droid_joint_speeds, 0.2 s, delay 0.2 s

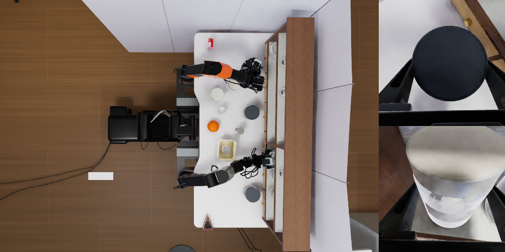R joints 21 122 -65 -40 -14 6, 531 -166 132, 96 10 -26, 10 -99 0, 79. L joints -13 114 -86 46 44 -66, 386 367 95, 35 61 -71, 87 -49 0, 84. Camera 10 55 2001, 1 -3 -100, 100 2 1

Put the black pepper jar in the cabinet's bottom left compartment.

[0.02, -0.07, 0.10, -0.04, -0.02, 0.01, 0.00, -0.03, 0.00, -0.08, 0.12, 0.01, -0.04, 0.00]
